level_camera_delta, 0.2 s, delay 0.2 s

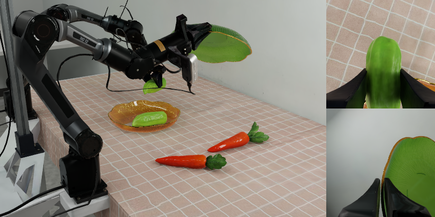R 112 174 1033, 85 -33 42, 10 87 49, 5. L -32 445 1422, 29 92 25, 79 -8 -61, 38. Camera 543, 0 36 93, 100 0 0

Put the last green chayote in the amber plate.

R500500500500500500495 L471507417503541506462
